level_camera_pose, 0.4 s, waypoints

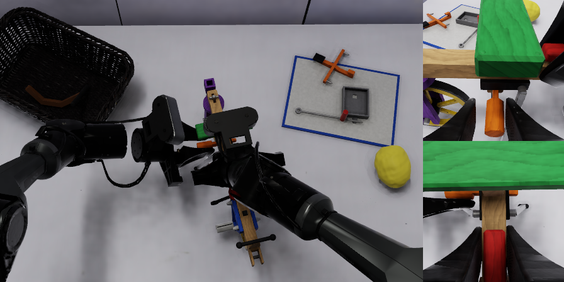R 32 807 320, -13 86 50, 97 1 23, 18. L -14 834 362, 87 45 21, 23 1 -97, 25. Camera 931, 0 92 40, 100 0 0
R508702330487586550597501523018 L497708340587545521523501403025

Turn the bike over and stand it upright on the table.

R508702330489586550598500522029 L497708340587545520522501402025
